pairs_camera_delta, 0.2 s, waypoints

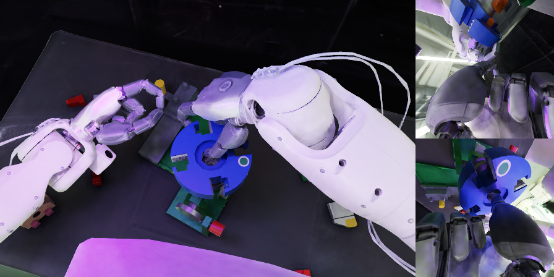R -8 -2 630, -22 50 84, 49 80 -35, 51, tips -50 -64 202, -48 -126 203, -21 -75 99, -2 -79 92, 15 -87 82. L -80 -55 623, 100 8 1, 7 -95 30, 0, tips -37 93 188, -38 99 190, -20 75 102, 0 77 96, 19 83 84. Camera 796, 0 -40 -92

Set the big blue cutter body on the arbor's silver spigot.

R: position x=+0 y=+2 z=+4 rotation rx=-0.1 ry=+0.0 rz=-0.1 grip=-45 thumb thumb_x=+0 thumb_y=+0 thumb_z=+0 index index_x=+0 index_y=+0 index_z=+0 little little_x=+0 little_y=+0 little_z=+0 | L: position x=+0 y=+0 z=+0 thumb thumb_x=+0 thumb_y=+0 thumb_z=+0 index index_x=+0 index_y=+0 index_z=+0 middle middle_x=+0 middle_y=+0 middle_z=+0 ring ring_x=+0 ring_y=+0 ring_z=+0
